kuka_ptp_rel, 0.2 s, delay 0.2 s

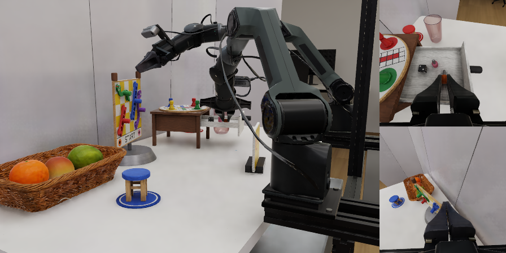R joints 17 130 -121 53 46 -67, 545 -2 267, 44 76 -48, 87 -50 -1, 0. L joints -51 136 -102 -39 22 53, 339 -200 102, 24 -66 -71, -95 -31 -3, 11. Camera -123 877 282, 48 -86 -18, -87 -49 0

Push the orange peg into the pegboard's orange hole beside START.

R: PTP_REL {A1 0.04, A2 -0.09, A3 0.15, A4 0.03, A5 -0.08, A6 -0.02}
L: PTP_REL {A1 -0.01, A2 -0.05, A3 -0.10, A4 0.25, A5 0.11, A6 -0.27}
L: GRIP(0.0)
